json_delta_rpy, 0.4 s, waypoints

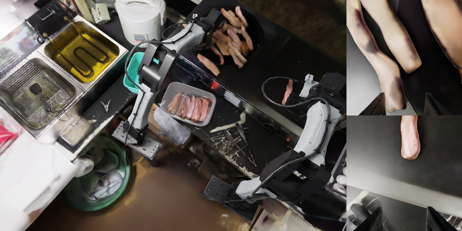R 395 -249 236, 35 6 -93, 17 -99 0, 41. L 509 219 163, 39 26 -88, 56 -83 0, 37. Camera -101 -14 1007, 28 17 -94, 51 -86 0

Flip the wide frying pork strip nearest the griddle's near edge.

{"right": {"position": {"x": 0.1, "y": 0.1, "z": 0.0}, "grip": 0.43}, "left": {"position": {"x": -50.6, "y": 21.8, "z": 90.0}, "rotation": {"roll": 1.7, "pitch": -2.5, "yaw": -19.1}, "grip": 0.39}}
